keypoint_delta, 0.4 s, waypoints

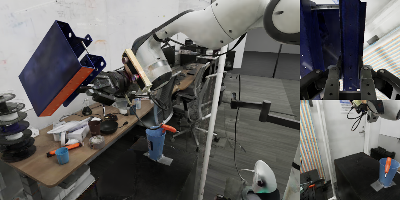R -176 141 453, -48 -24 -84, 52 70 -49, 27. Camera 581, 0 37 93, 100 0 0

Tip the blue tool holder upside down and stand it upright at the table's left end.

R468462496558401553518358566
